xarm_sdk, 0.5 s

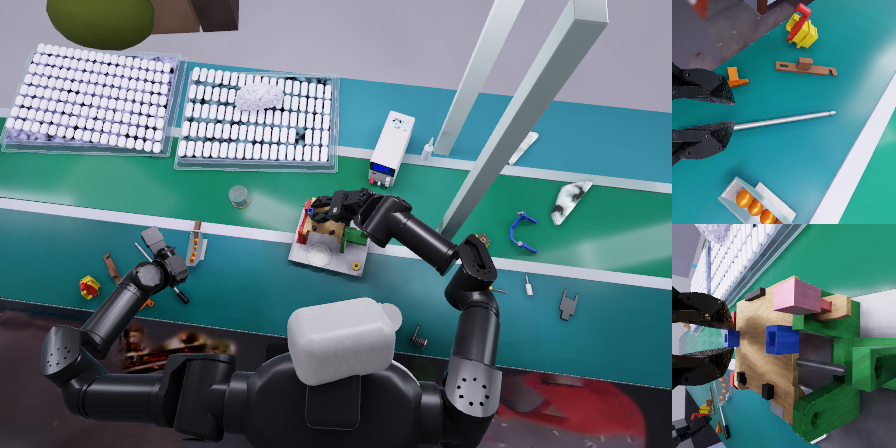R 536 98 130, 14 69 -71, -98 18 -2, 22. L 306 549 64, 2 45 -89, 59 -72 -35, 21. Camera 49 -5 1389, 34 2 -94, 5 -100 0
right.set_servo_cartesian([536.3, 97.9, 129.7, -178.6, 44.5, -99.5])
right.set_gripper_position(202)
left.set_servo_cartesian([305.6, 549.3, 63.5, -158.5, -16.4, 32.9])
left.set_gripper_position(196)

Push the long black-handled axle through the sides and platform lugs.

right.set_servo_cartesian([536.4, 97.7, 129.8, -178.6, 44.6, -99.5])
right.set_gripper_position(0)
left.set_servo_cartesian([276.7, 508.2, 57.2, -168.2, -2.8, 45.2])
left.set_gripper_position(202)
